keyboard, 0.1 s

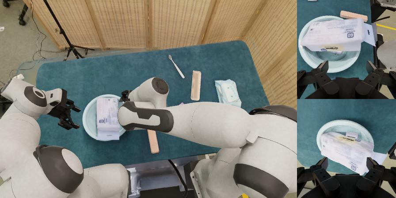R -141 924 327, -52 85 3, 18 14 -97, 85. L -351 936 291, 53 84 -12, 17 -25 -95, 85. Camera 1142, -2 92 38, 100 2 0

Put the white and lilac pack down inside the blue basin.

esc
